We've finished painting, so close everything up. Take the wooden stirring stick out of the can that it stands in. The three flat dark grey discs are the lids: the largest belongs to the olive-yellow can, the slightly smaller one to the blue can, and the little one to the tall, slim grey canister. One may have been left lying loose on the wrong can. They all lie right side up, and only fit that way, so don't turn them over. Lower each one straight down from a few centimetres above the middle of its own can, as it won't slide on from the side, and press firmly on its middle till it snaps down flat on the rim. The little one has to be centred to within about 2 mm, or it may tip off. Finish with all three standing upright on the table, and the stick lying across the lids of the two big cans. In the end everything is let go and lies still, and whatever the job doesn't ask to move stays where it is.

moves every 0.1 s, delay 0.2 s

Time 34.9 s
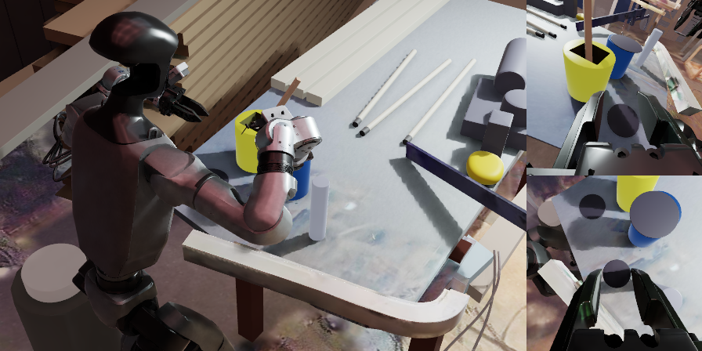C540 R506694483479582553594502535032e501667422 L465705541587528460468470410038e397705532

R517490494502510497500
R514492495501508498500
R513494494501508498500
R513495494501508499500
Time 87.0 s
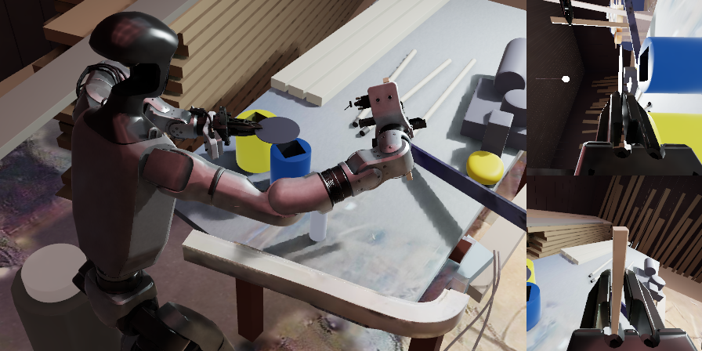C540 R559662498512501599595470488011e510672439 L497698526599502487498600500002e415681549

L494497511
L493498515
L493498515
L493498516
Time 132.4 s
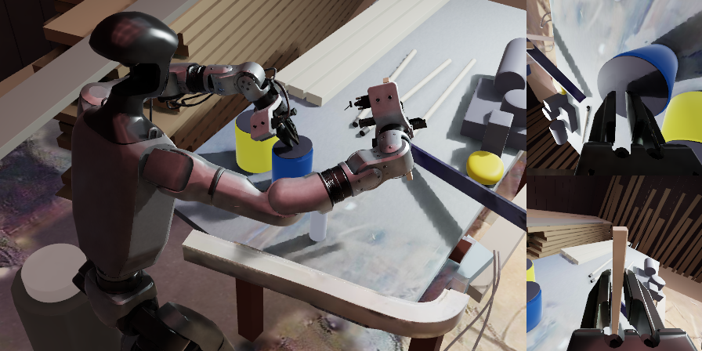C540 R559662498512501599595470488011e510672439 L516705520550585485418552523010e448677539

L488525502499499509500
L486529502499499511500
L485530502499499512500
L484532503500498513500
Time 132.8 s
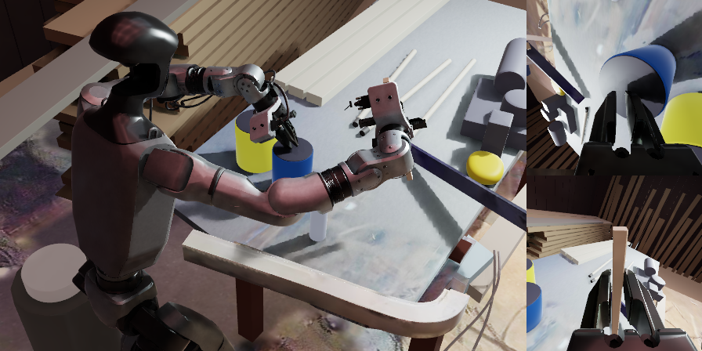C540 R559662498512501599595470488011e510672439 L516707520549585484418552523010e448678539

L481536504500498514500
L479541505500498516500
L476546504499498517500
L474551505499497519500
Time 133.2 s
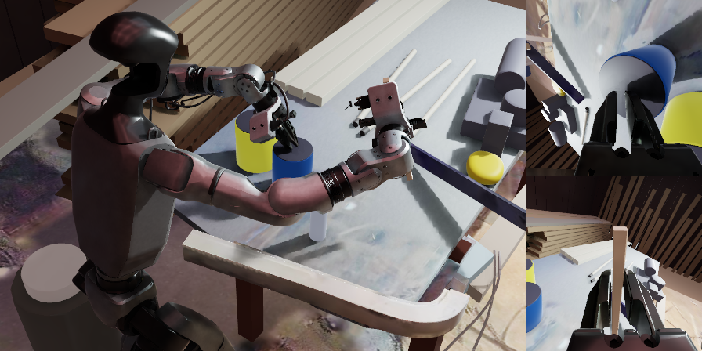C540 R559662498512501599595470488011e510672439 L516707520549586484418552523009e448678539

L473554505499497520500
L473553504499497520500
L473553504499497520500
L473553504499497520500
L473553505499497520500
L476547504499497518500
L479542504500498516500
L482536504500498514500
L484531505500497512500
L486526504500497511500
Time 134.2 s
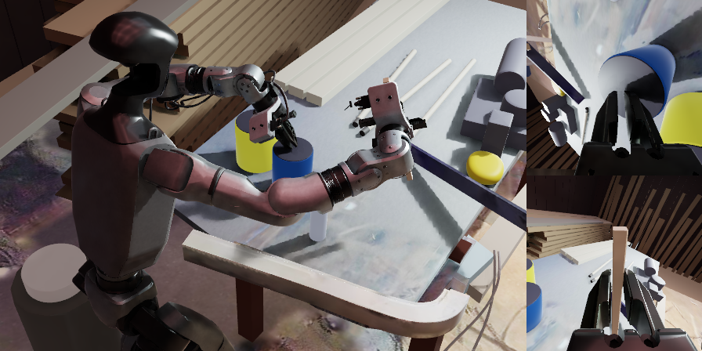C540 R559662498512501599595470488011e510672439 L515707520549586484418552523008e447678539

L489521503500498509500
L491517503500498507500
L493513503500498506500
R497500505498500499490 L495509502500499505500
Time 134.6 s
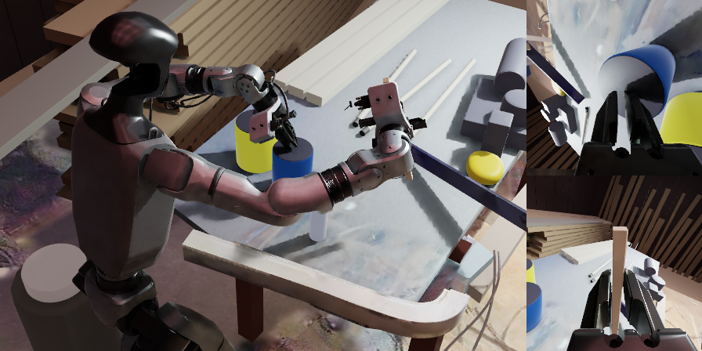C540 R559662498512501599595470488011e510672439 L515707520549586484418552523008e448678539

R494499511496500499490 L496507501499499504500
R492500515493499499490 L497503501499499504500
R492501515493499499490 L498500501499499502500
R492499515493500498490 L500496501
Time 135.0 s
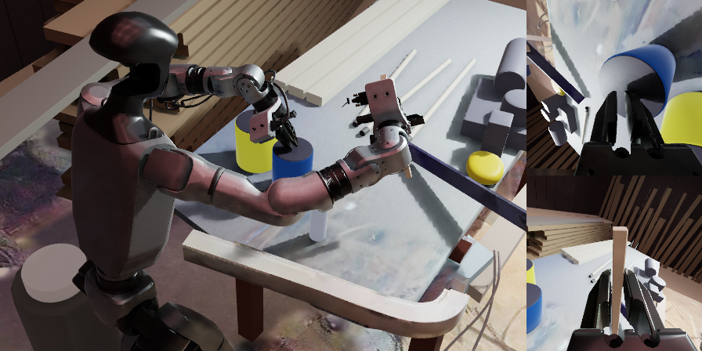C540 R557662501512504599594469490011e509672438 L516707520549586485417551523009e448678539

R492499514493500498490 L501494501500499500500
R492498515493500498490 L503490501500499499500
R495499510495500498490 L503490501
R495500509495500498490 L502486502
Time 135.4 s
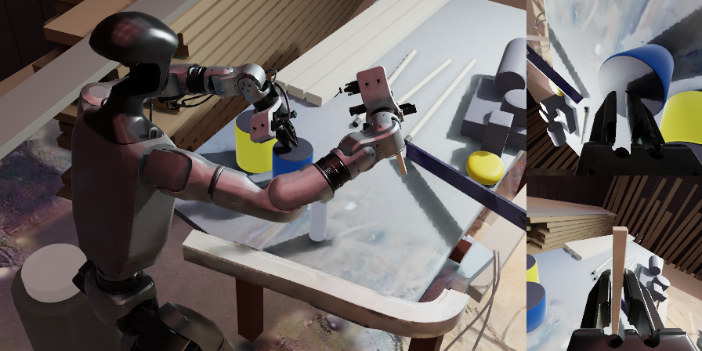C540 R555662505511510599594467493011e510670439 L515707520548587486416550523010e448677538

R495499510495500498490 L501480503499499497500
R493498513494500498490 L500476503498499497500
R493499514494500498490 L499475502498499497500
R493501514494500498490 L499475501498499497500
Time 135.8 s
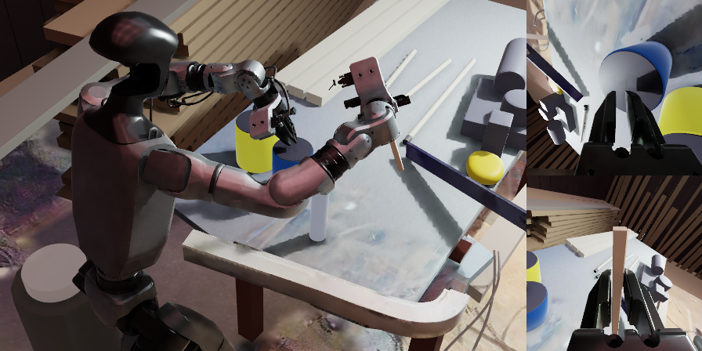C540 R552661509510516598593464496011e510669440 L515704521547587487416549523010e448676539

R493501515494500498490 L499475502498499497500
R493501515493500498490 L499475502498499497500
R494500512495500499490 L500479501498500497500
R495502510495500499490 L497484504498499497500
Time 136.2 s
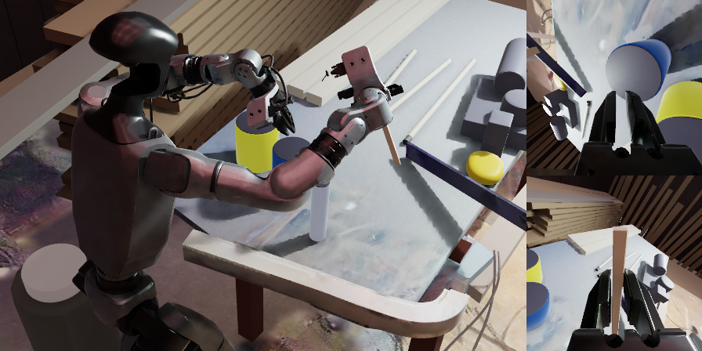C540 R549661514510523597592462500011e511667443 L513698522548587486416550522010e447674540

R494502510495500499490 L493488507498499497500
R492501512494500498490 L490488509498498496500
R492502512494500498490 L489489509497498496500e484494510
R492503512494500498490 L490489508497498495500e483493510
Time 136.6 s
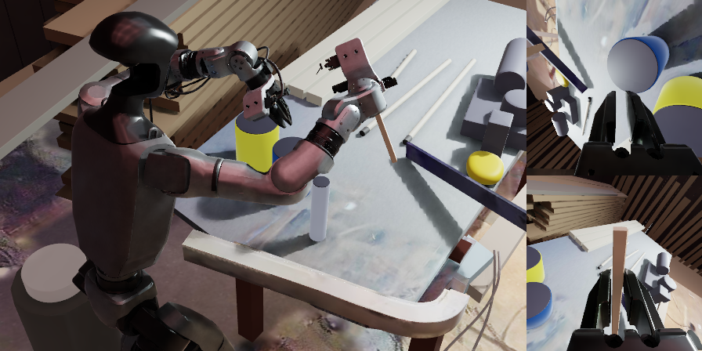C540 R547661517510528595592461502011e511665445 L511695524549586487416551521010e445672541

R493503512494500498490 L490491508497498496500
R493502512494500498490 L490491506497499496500
R494501510495500499490 L491492507497499497500
R493503509495500499490 L491490508497499496500
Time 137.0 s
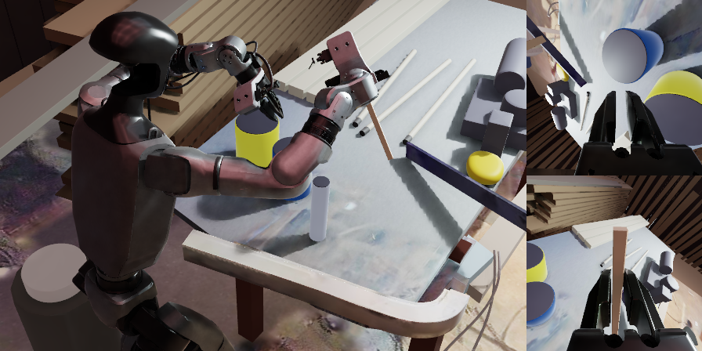C540 R544662521510535593591459506011e511663448 L506694529552585486417553517010e438672545

R493504509494499498490 L491490508497499495500
R492504509494499498490 L490490509498498495500
R492503509494500498490 L490490508498498495500
R492503509494500498490 L490490508498499495500
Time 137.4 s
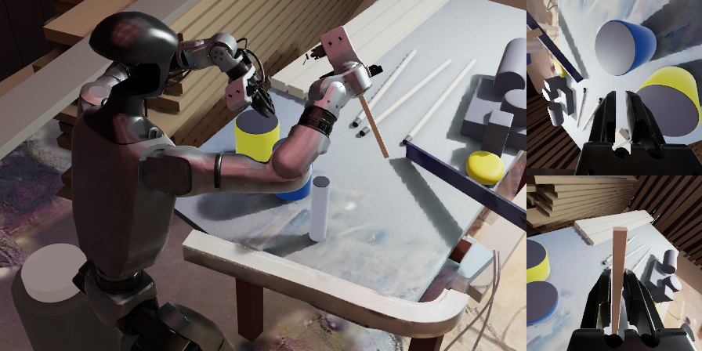C540 R542663524510541591590458509011e511662450 L502694532554583486418555514010e433672547

R491503510494500498490 L490490509497499495500
R492504509494500498490 L491490509497499494500
R493504508495500498490 L492490508497499495500
R492504507495499498490 L491490508498499495500
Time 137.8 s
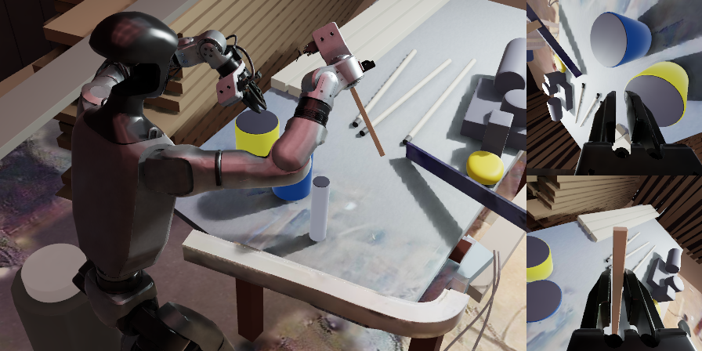C540 R539664526510546588590458512011e511661453 L498694535556582485419557511010e428673549

R492503507495499497490 L491490508498499495500
R491503507495499497490 L490490510498498495500
R491504508495500497490 L490490509498498495500
R491504507494500498490 L490490509498498494500
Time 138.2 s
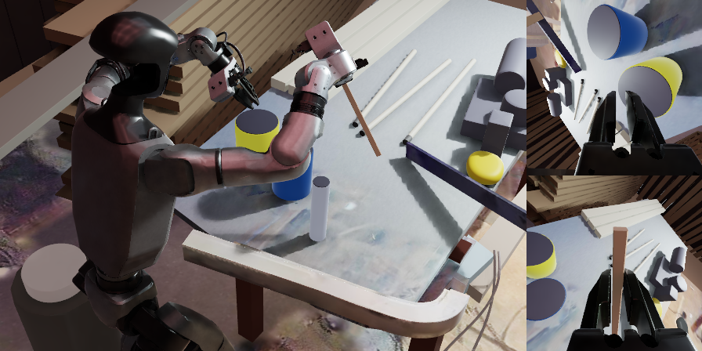C540 R536666528510552585589457515011e511660455 L494693539558580485420559509010e422673550

R492504508494500498490 L490490509497499494500
R493504507494500497490 L490490509497499495500
R493504506495500498490 L491489509498499495500
R493504506495500497490 L491490510498498495500
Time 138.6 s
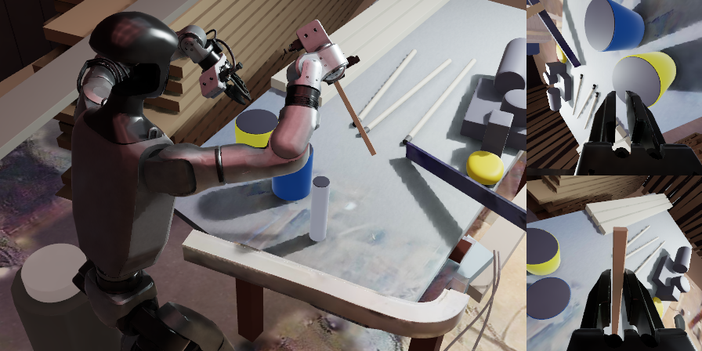C540 R533668531510557581588457519011e510659457 L489693543560578485421562506010e416674550

R492504506495500497490 L491490510498498495500
R492504506495500497490 L490491510498498495500
R491504506495500497490 L490490511498498494500
R491504506495500497490 L490490512498498494500
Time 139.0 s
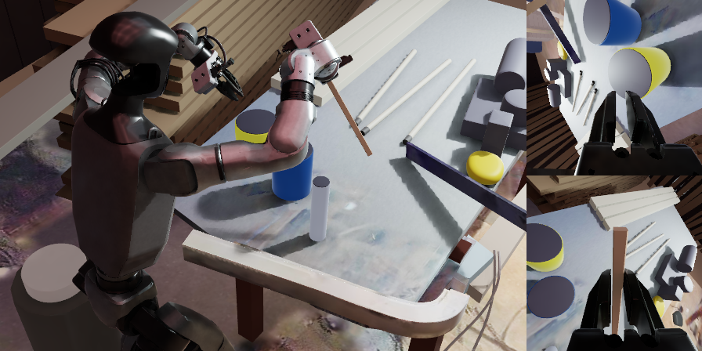C540 R530671532511562577587456523011e510658460 L485692546562577485423563503010e411673549

R492504506495500497490 L490489511497498494500
R492504506495500497490 L490490511497498495500
R493503506495500497490 L491490511498498495500
R493503505495500497490 L491490511498498495500
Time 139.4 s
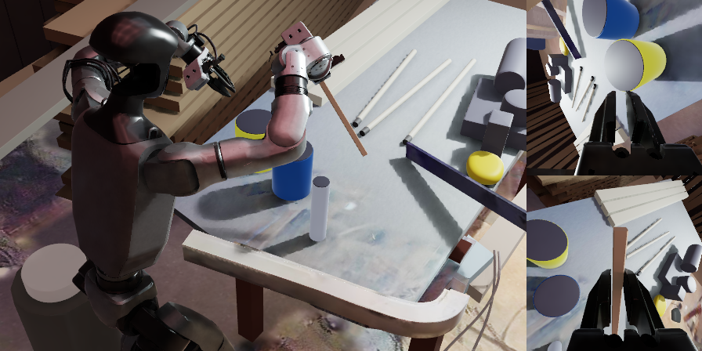C540 R527673534512567573586456526011e509657463 L480692550565575485424565500010e406672548

R493504505495500497490 L490490511498498494500
R493504505495500497490 L489490512498498494500
R492504505495500497490 L490490512498498494500
R492504505495500497490 L490489512498498494500
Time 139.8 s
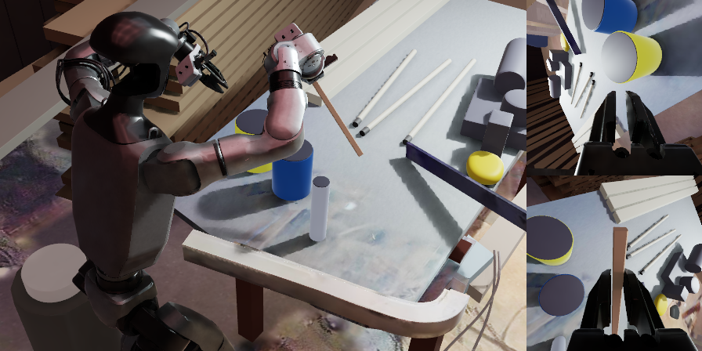C540 R524676535512572568585457530011e508656466 L476692554567573484426567497010e401671547

R492504505495500497490 L490489512498497494500
R492504506495500497490 L489489513498497494500
R494503505496500497490 L490489512498498494500e493500496
R494504505496500497490 L490489512498498495500e494500497
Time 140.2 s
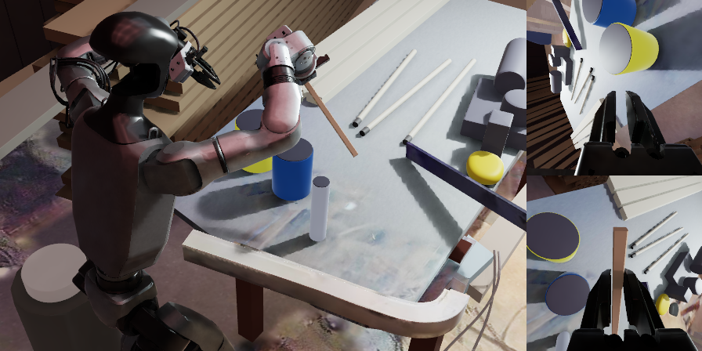C540 R520678536513576564584458534011e507655468 L472692557569571485428569494010e398670545

R494503504496501497490 L490487512499498494500
R493504505495500497490 L490487513499497494500
R493504505495501497490 L489489513499497494500
R494504505495501496490 L489489513499497494500
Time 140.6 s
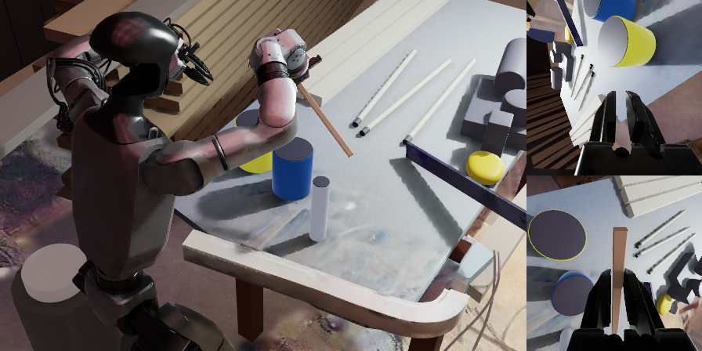C540 R517681537513580559583459538011e506655472 L468691560571569484429570491010e396669544

R494504504496501496490 L489488513499497494500
R494503504496500496490 L489488514498497494500
R494503504496500497490 L490489513498497494500
R493503505496500497490 L489490513499497494500
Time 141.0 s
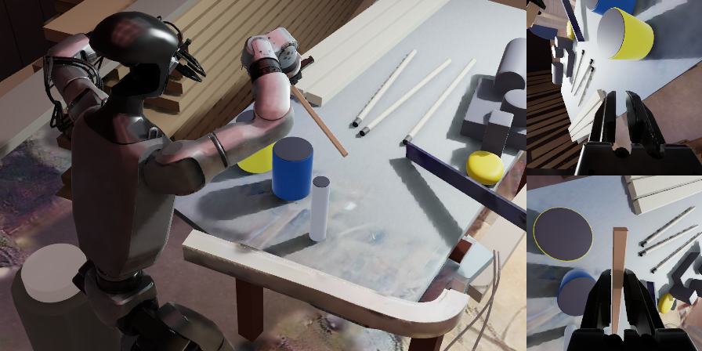C540 R514684538515584553582460541011e504654475 L463691565573566485432572488010e394668543

R495503505496501497490 L488490513499497495500
R494503505496501496490 L488489514499497494500
R494503505495501496490 L487489514499497495500
R494503505495500496490 L487491514499497495500
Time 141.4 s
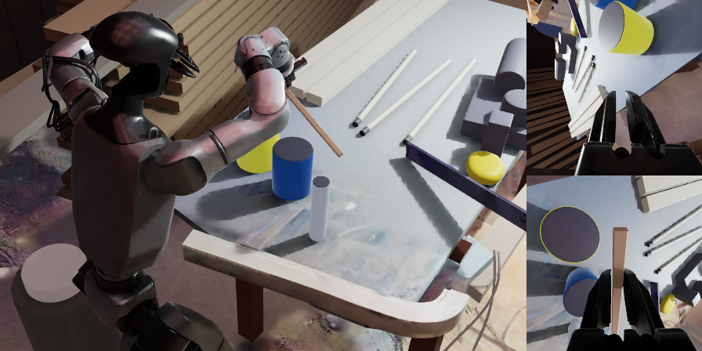C540 R511687539515586548581461544011e502654478 L459690568575564485434574485010e393668543

R495503505495500496490 L488491513499497495500
R495504504496501496490 L488492514498497495500
R495503504496501496490 L488491513498497495500
R494504505496501496490 L492492509499497495500
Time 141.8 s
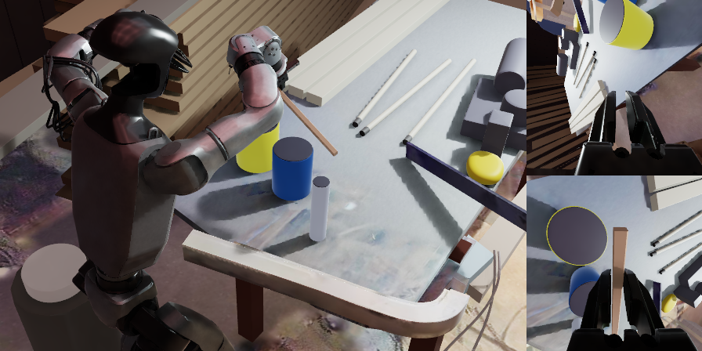C540 R507690540517589541579463548011e498654482 L454690572577562486436575482010e394669543

R493504506495500496490 L496491505501498496500
R492505506494500496490 L499492503501498497500
R493505505494501495490 L500491503501499497500
R494505505495501495490 L500491503501499497500
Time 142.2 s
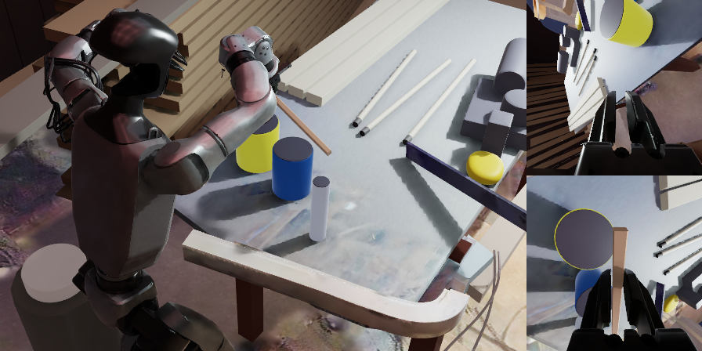C540 R504693541517592536578465551011e495654486 L452690574578561486437575481010e394670543

R496504505496501495490 L500492503500498497500
R498501504497501496490 L500492503500498497500
R498501504497500496490 L500492503500498497500
R498500504497501496490 L501492503501498497500
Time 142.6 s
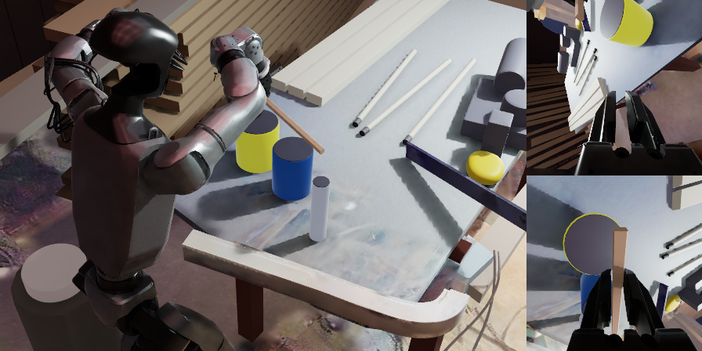C540 R500696542519594529577467554011e490654490 L452690574578561486437575481010e394670543

R498501504497500496490 L501492503501499497500
R500500504498501496490 L500493503501499497500
R501499503498501496490 L499494503
R500498503498501496490 L499493503501498498500
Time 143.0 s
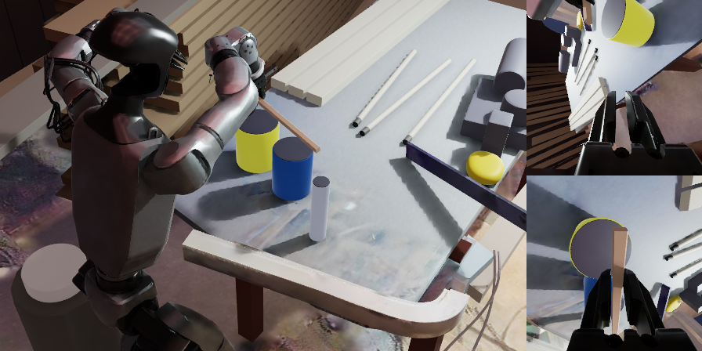C540 R498698543520595524577470557011e486655492 L453689574578560486438576481010e394670543

R501498503498501496490 L500493503501498497500
R501498503499501496490 L500493503501498497500
R502498503499501495490 L499494503
R502498503499500495490 L499493503
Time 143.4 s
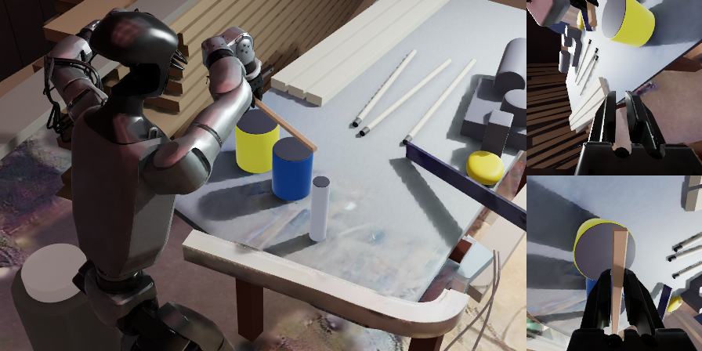C540 R496699543520596521576471558011e484656494 L452689574579560486438576480010e394670543

R502498503499500495490e490495503 L499493503
R503497503499501496490e490495503 L499493503
R501499502499501497490 L500493503
R502500502499501497490 L500493503
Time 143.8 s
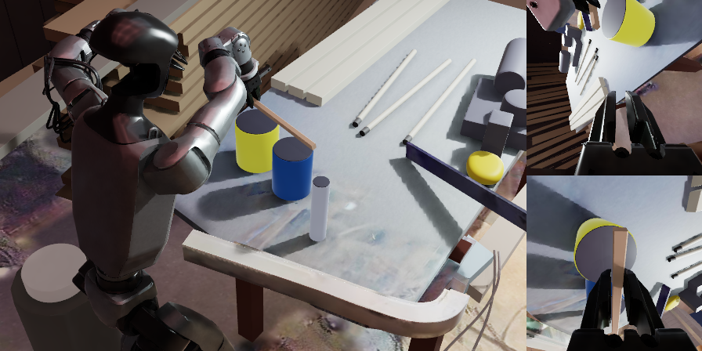C540 R495700544522596519575471559011e481656495 L452689574579560486438576480010e394670543

R502498501499501497490 L499493503
R502498502499501496490 L499493503
R503498502499501496490 L500493502
R503497502500501496490 L500493503
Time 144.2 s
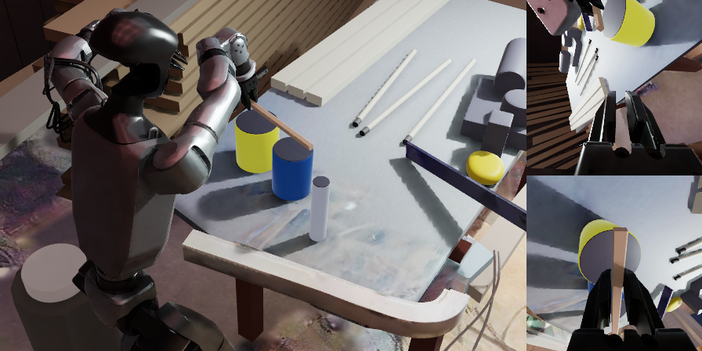C540 R493701544522596517575473560011e478657496 L452689574579560486438576481010e394670543

R506495502501501495490 L500493503
R506494501501501495490 L500493503
R506494501501501495490 L500493503
R506494501501501496490 L500493503
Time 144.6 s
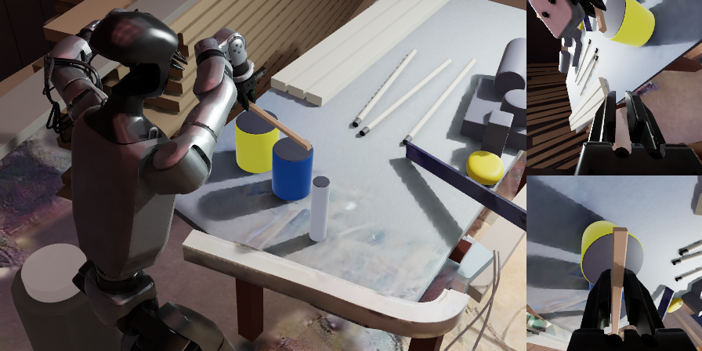C540 R493702545522596516575473560011e477657497 L452689574579560486438576481010e394670543

R506494502501501496490 L500493503
R506495502501501496490 L500493503
R507494502501502496490 L500493503
R507494501501501496490 L499493503
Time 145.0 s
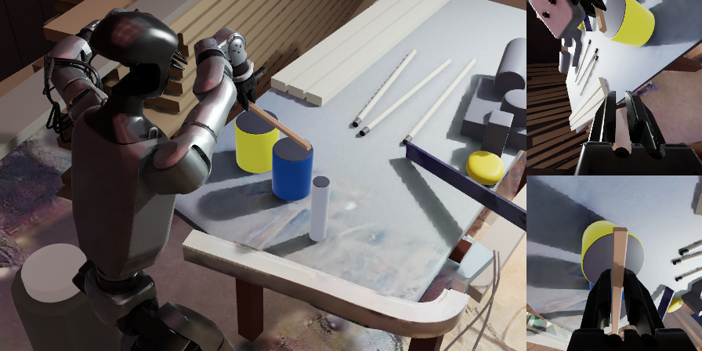C540 R493702545522596516575474561011e476657497 L452689574579560486438576481010e394670543

R507494501501501495490 L500493503
R507494501501501495490 L500493503
R506494501501502496490 L500493503
R506494501501501496490 L500493503
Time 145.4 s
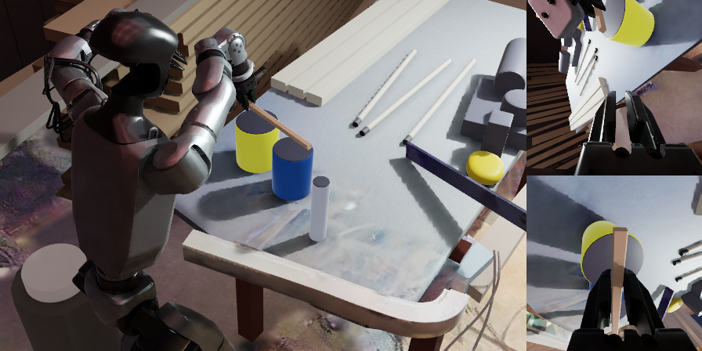C540 R493702545522596515575474561011e476658497 L452689574579560486438576481010e394670543

R506494501501501496490 L500493503
R507494501502501495490 L500493503
R507494501502501495490 L500493503
R506495501501501496490 L500493503
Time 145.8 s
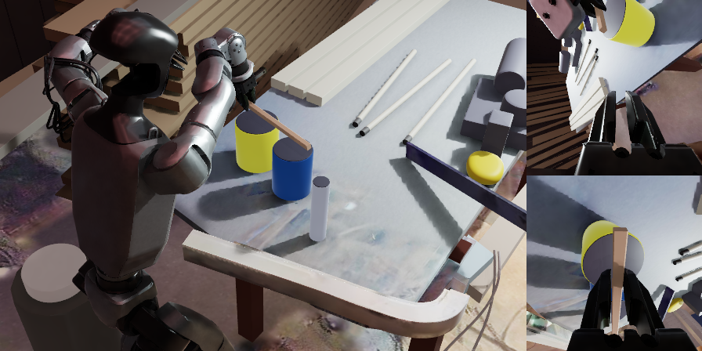C540 R493702545522596515575474561011e476658497 L452689574579560486438576481010e394670543

R505495502501501497490 L500493503
R506494502501502497490 L500493503
R506494501501501496490 L500493503
R506495501501501496490 L500493503
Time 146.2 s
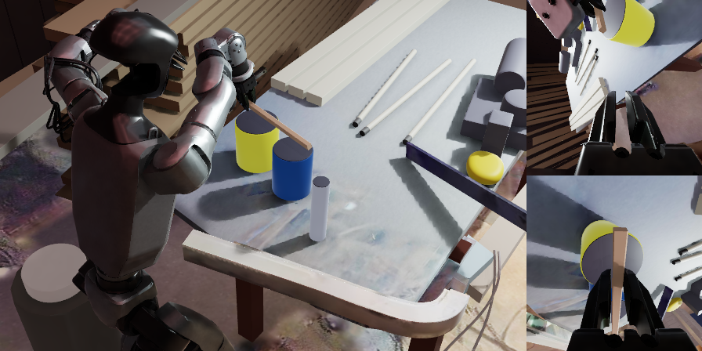C540 R493702545522596515575474560011e476658497 L452689574579560486438576481010e394670543

R507494501501501495490 L500493503
R507494501502501496490 L500493503
R506494501502501496490 L500493503
R506495501501501496490 L500493503
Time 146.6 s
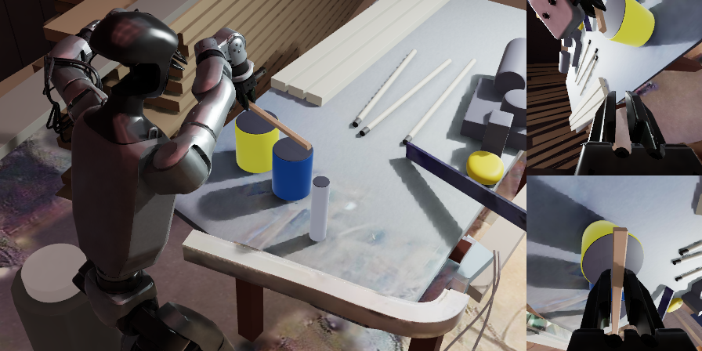C540 R493702545522596515575474561011e476658497 L452689574579560486438576481010e394670543

R504495502501501496490 L500494503
R505495501501501496490 L500495502
R506495501501502496490 L500497501
R506495501501501496490 L500497500
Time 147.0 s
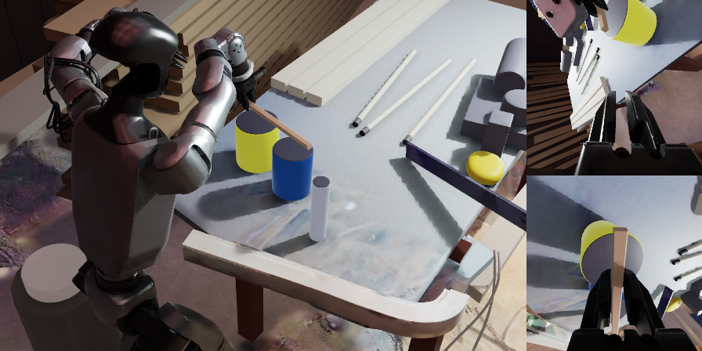C540 R493702545522596516575473561011e476657497 L452688574579559487439577481010e394670543

R507494501501502496490 L500497500
R507494501501501496490
R506494501501501496490
R506494501501501496490
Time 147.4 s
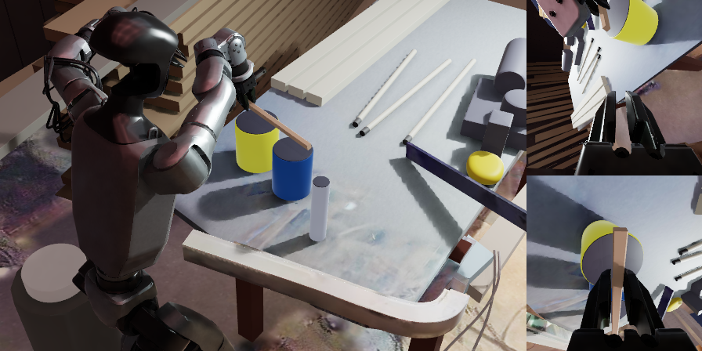C540 R493702545522596515575473560011e476658497 L452688574580559487440577480010e394670543

R506494501501501496490
R506494501501501496490
R506494501502501496490
R507494501502501496490
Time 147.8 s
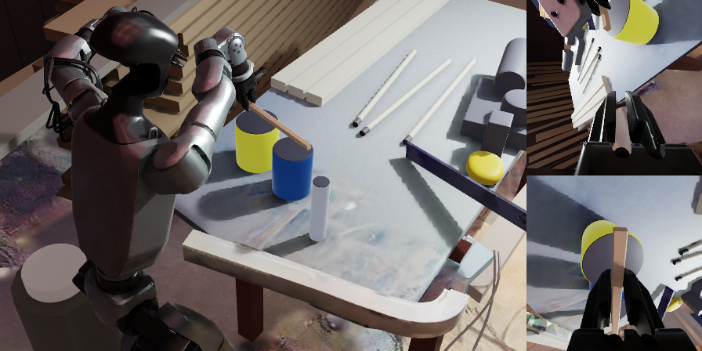C540 R493702545522596515575473561011e476658497 L452688574580559488440578480010e394670543

R506494501501501496490
R505495502501501497490
R506495501501502497490
R506495501501502496490
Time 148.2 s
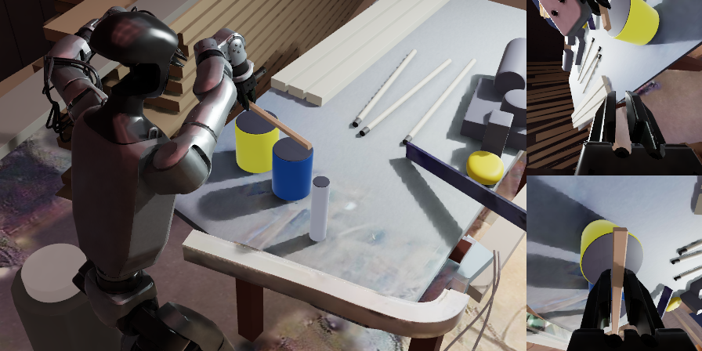C540 R493702545522596515575473561011e476657497 L452688575580559488440578480010e394670543

R505495501501501496490
R506495501501501496490
R506494501501501496490
R507494501501502496490
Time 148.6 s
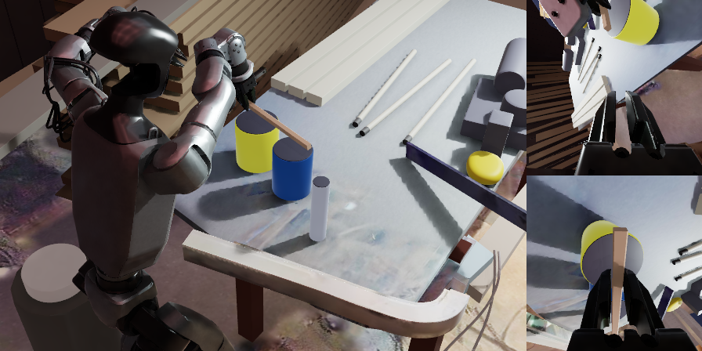C540 R493702545522596515575473561011e476658497 L452688575580559488440578480010e394670543

R507494501501502496490
R506494501501501496490
R506494501501501496490
R506494501501501496490
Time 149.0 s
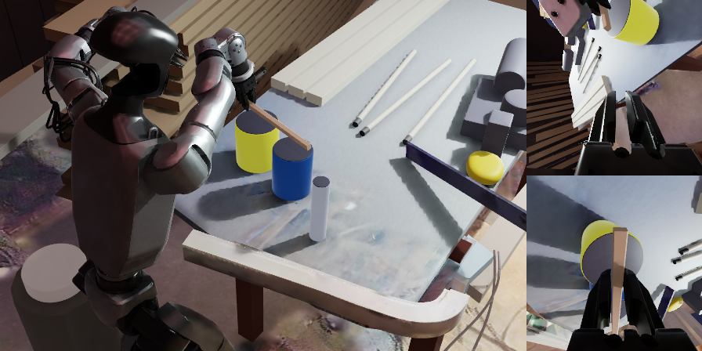C540 R493702545522596515575474560011e476658497 L452688575580559488440578480010e394670543

R506494501502501496490
R506494501502501496490
R505495502501501496490
R505495502501501497490
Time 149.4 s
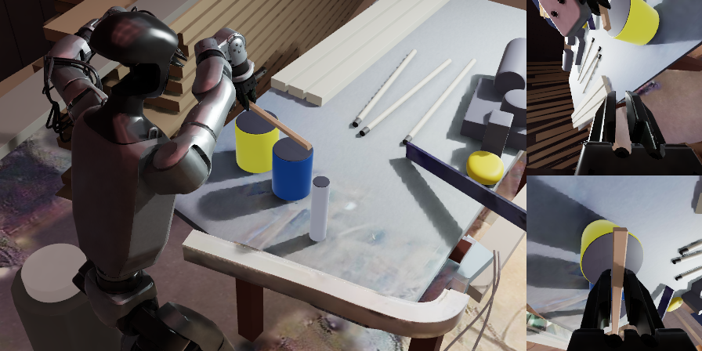C540 R493702544522596515575473561011e476658497 L452688575580559488440578480010e394670543

R506494501501501496490
R508494501501501496490
R507494501501501496490
R507494501502502496490
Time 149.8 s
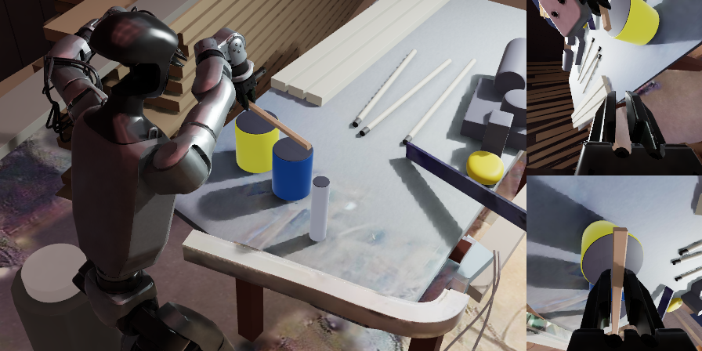C540 R492702545522596515575474561011e476658497 L452688575580559488440578480010e394670543

R506495501501501496490
R506494501501502496490
R506494501501501496490
R506494501501501496490
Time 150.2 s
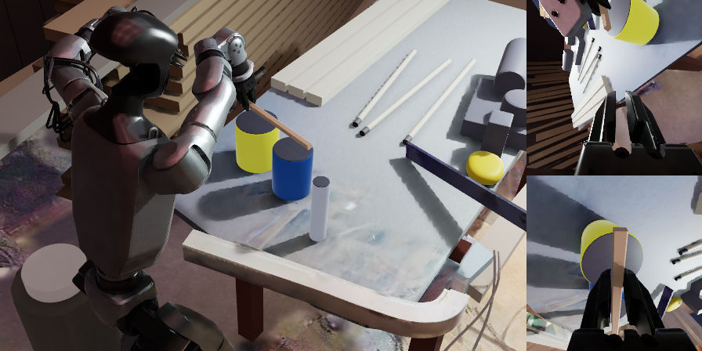C540 R493702545522596515575473561011e476658497 L452688575580559488440578480010e394670543

R506494501501501496490
R507494501502502496490
R506495501502501496490
R506495501501501496490
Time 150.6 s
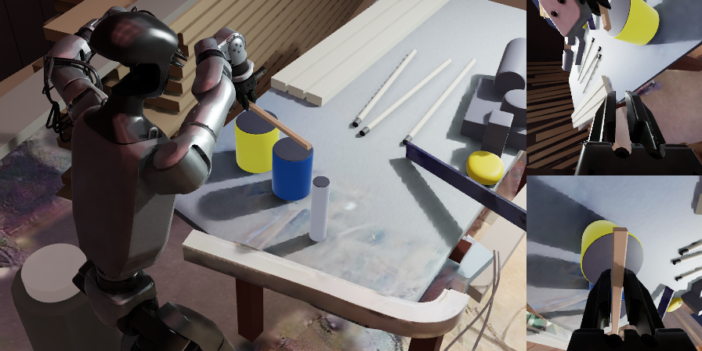C540 R493702545522596515575473560011e476658497 L452688575580559488440578480010e394670543

R505495501501501497490
R506495501501502497490
R506495501501501496490
R506495501501501496490
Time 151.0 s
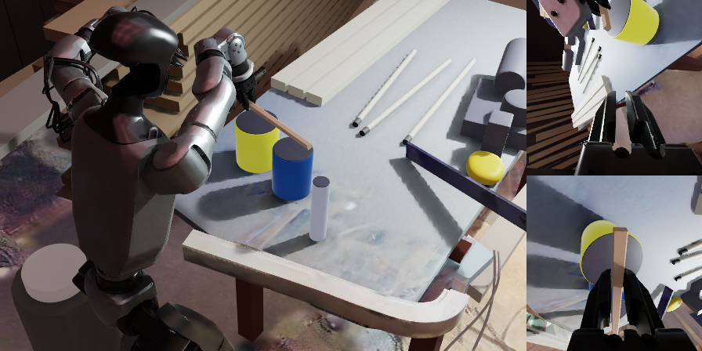C540 R493702545522596515575473561011e476657497 L452688575580559488440578480010e394670543

R505495501501501496490
R507498501501501496490
R509501500501501496490
R510503500501501496490
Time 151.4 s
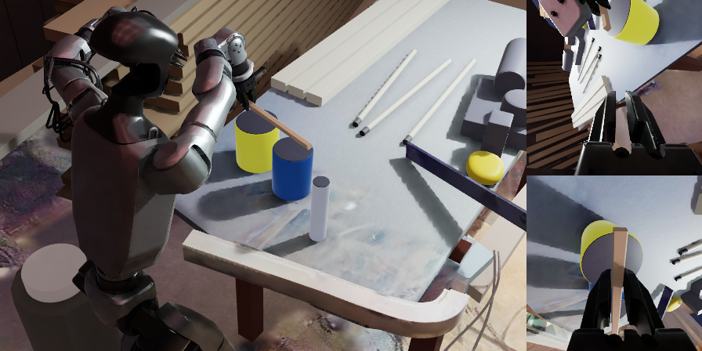C540 R493702545522596516575473560011e477658497 L452688575580559488440578480010e394670543

R510504499501501496490
R509504500501501497490
R508503500501501497490
R507502500501501497490
